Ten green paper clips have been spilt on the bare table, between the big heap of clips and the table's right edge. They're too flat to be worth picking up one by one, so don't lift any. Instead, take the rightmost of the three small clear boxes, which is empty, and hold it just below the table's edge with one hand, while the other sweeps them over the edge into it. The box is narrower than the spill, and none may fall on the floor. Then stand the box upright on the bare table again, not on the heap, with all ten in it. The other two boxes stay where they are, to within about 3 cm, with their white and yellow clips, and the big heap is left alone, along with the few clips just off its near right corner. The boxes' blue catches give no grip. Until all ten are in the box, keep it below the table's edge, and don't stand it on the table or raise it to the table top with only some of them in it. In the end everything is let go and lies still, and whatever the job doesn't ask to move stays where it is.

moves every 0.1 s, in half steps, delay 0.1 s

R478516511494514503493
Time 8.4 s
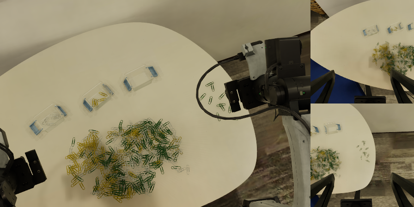C568 R555703342484588545595500533098 L424701294481587546593501536098

R456532524489528508493
R459532522490526506495
R458540528488536510491
R458538533488544510492
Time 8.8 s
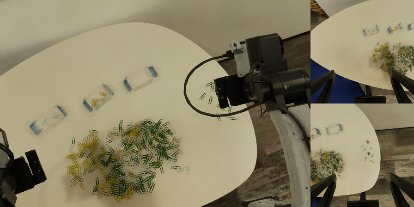C568 R549707344485590542596504526090 L424701294481587546593501536098

R466528527492536507500
R459536531489538508492
R457536532488544510492
R465528525492536507495
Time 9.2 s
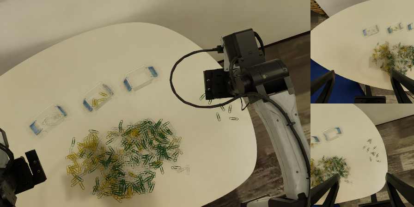C568 R542713348488592538599508510079 L424701294481587546593501536098

R458530530491540509492
R456526533493544510492
R463516528495536509495
R457524532493538510492
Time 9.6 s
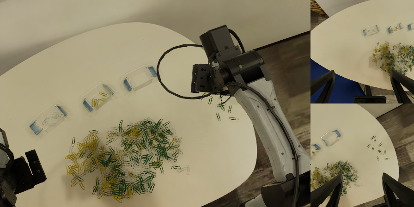C568 R535719352491594533599512493069 L424701294481587546593501536098

R454526533491544509492
R461516527495536506495
R457526527492538507491
R454530528489542508492
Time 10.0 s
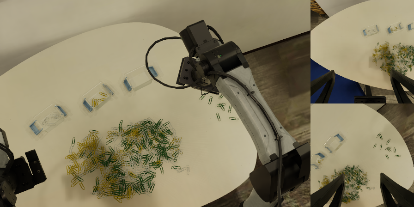C568 R527725356493595529596515476060 L424701294481587546593501536098

R465518525494534508500
R459528524490538506492
R454532524487542507492
R460522520490534506495
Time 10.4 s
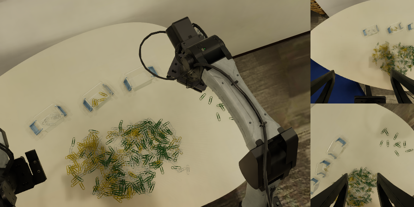C568 R521729361493596526590517459049 L424701294481587546593501536098

R458536516486534506494
R459542515483538507494
R461532514487532507500
R456544511485534508500
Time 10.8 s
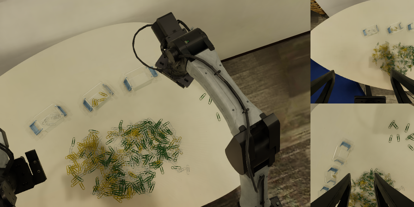C568 R513735366493597523581518444041 L424701294481587546593501536098

R452550509483536507500
R455542513485532508500
R453550512483534507494
R458550508483534507494
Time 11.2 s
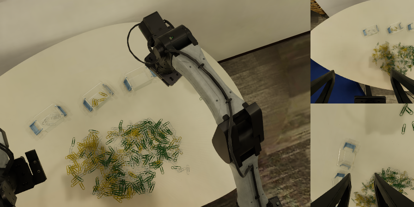C568 R506743370493598519571518432040 L424701294481587546593501536098

R459546510483532507500
R471534499485524503500
R478530495487520503500
R482526491486518502500
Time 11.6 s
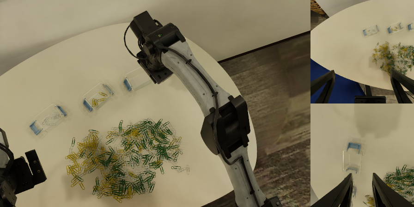C568 R500749374491598516560518422036 L424701294481587546593501536098

R480524494487516503500
R482526495488514501500
R488528489488512498500
R489524487488510498500
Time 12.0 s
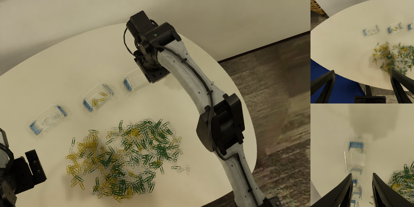C568 R497752376489598514553518417036 L424701294481587546593501536098

R488520489489510499500
R490520488488510498500
R490522488488510498500
R494520486488506496500
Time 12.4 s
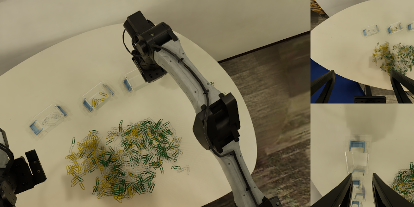C568 R495754377488598514549518415036 L424701294481587546593501536098

R499516479488504496500
R502512479491502495500
R503510481491502495500
R503510481491500495500
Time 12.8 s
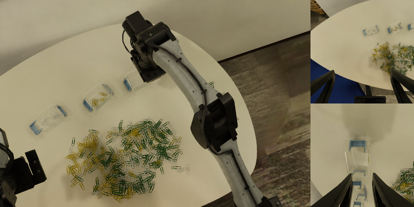C568 R494755377488598513547517413036 L424701294481587546593501536098

R503508481491500495500
R503508481493500496500
R502508483493500496500
R502508483493500496500
R502504483493500496500
R502504483493500496500
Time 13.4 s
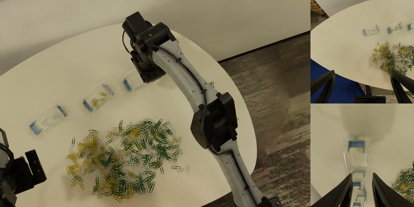C568 R494756377489599512547516413036 L424701294481587546593501536098

R502504483493500496500
R502504483493500496500
R502504483493500496500
R500504487495500497500
R500504491
R503506495
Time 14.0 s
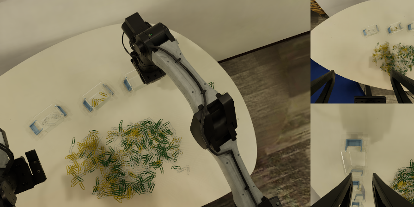C568 R494755375489599510547514413036 L424701294481587546593501536098

R502504496
R503506499
R503504499
R503504499
R501504498
R501506498
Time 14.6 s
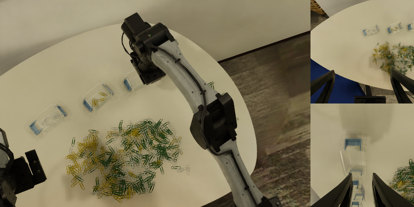C568 R494755375489599510547514413036 L424701294481587546593501536098

R501506498
R503506499
R503506499
R501530498
R502554496498498499500
R499566497
R492546507504496505500
R483522520512498508500
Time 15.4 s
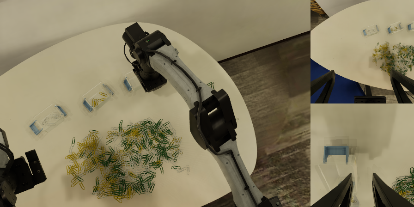C568 R496766372494600503548506412036 L424701294481587546593501536098

R483520520512498508500
R488510514510498507500
R493502510507498504500
R494492508507498504465
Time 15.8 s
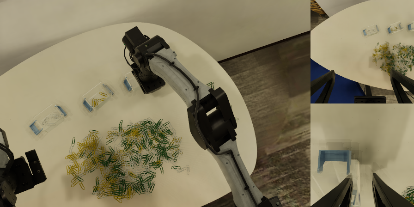C568 R494772374492599506548509413036 L424701294481587546593501536098

R495486506507498504465
R497488505505498503486
R499488502
R499488502
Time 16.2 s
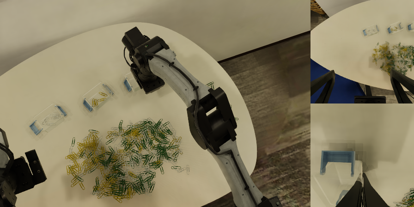C568 R494772375491599507548511413002 L424701294481587546593501536098

R499488502
R504458497504494502500
R507428495504488502500
R507420495504486502500
R521406498504480502500
R539406495504474502500
R559422494502466501500 L526510511503506499488
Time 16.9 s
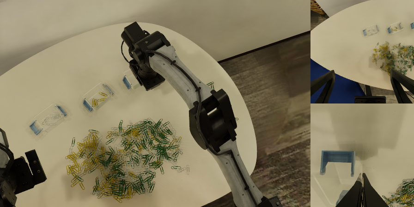C568 R494766374490599507553511416002 L424701294481587546593501536098

R574434500502464501500 L552520522507512499488
R581446504504462502500 L574530531510516498493
R559464499504470500500 L553516523511508501500
R555472497502466501500 L547512527513506500486
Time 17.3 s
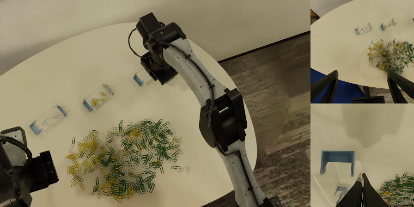C568 R504759375490599505564510424002 L433705297487586549596500527087

R557474503504462502500 L551516533513504500486
R568472504505458503500 L566526538514508498492
R557470503505468503500 L547516531512506499500
R560466506507468504500 L543512531513504500487
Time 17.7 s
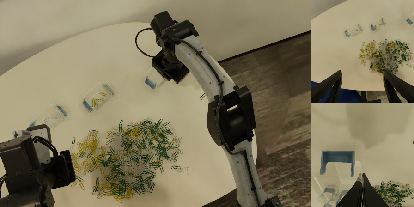C568 R513760375490599500575508434002 L444709300491584553598498519073

R559466508509464505500 L550512535516504499487
R568470504507458504500 L568522538516510499492
R550470503507466504500 L548514529514504498500
R555470506507466504500 L543510534514502498486
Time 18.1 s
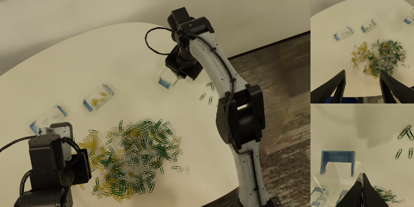C568 R522759377489599500583509445002 L453713304496582557599497511061

R558470501505462503500 L551512537516504499487
R568470499505458503500 L567520541516510499493
R552470495505466503500 L547514531514506498500
R557472494505466503500 L545510535516504499486
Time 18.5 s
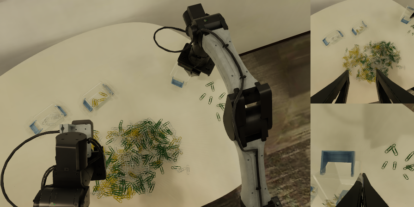C568 R531759378489599498590509458002 L463717308500580560600497504048

R559472490505464503500 L552512538517504498486
R566474489504460502500 L570520543517510498493
R550472490504468502500 L550516535513506497500
R555474490505466503500 L548516538514504498487
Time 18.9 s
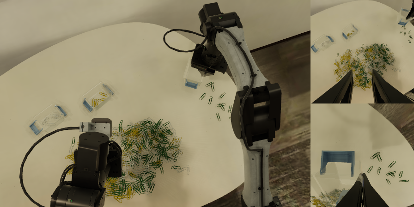C568 R540759378490599496595509471002 L473720312505576565600496497035

R557476486505462503500 L555518542514506498487
R566476485504458502500 L572526544514510498492
R551474488505468503500 L553520536513506497500
R554474487506466501500 L551518537513506497488
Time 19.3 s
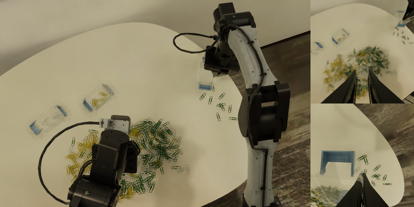C568 R549759378490599494598510485002 L483725316510573567599496490022

R557476485504464500500 L556516540515506497488
R566476485504458500500 L574522545517510498493
R552476486504466500500 L556522536513508497500
R559478486504466500500 L553520536513506497500
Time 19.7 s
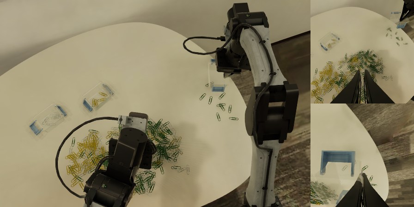C568 R557759377489599493599511499002 L492729321515570569598496482009

R561478482504464500500 L557518538515508497500
R570480482503460499500 L573526542517512498500
R554478483503468499500 L556524531513508497500
R557478485504466497500 L555524533513508497492
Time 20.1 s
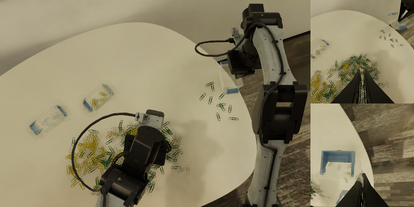C568 R566760376490599492598511513002 L502733325520567571597496476009

R560478484504462497500 L558522537515510497492
R567480483504458497500 L571532541517512498500
R552480486503468499500 L554528530513510497500
R535480489503478499500 L556526531514510498500
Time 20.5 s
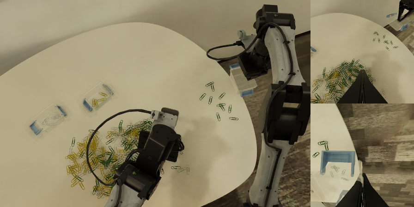C568 R575760375492599490595511528002 L511739329525564572595496470000

R515480492503486499500 L560522536517512498500
R505480494503488499500 L576532539517516498500
R503480495503492499500 L559526530513512500500
R503480495503494499500 L560516533514514498500
